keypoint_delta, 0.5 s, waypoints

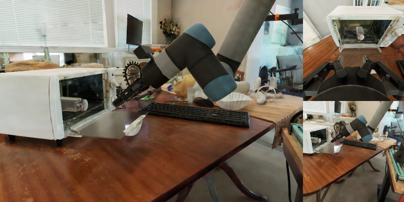R -88 133 573, -76 62 20, 26 0 97, 70. Camera 258, 0 23 97, 100 0 0

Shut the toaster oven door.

R535523461514501551486501448
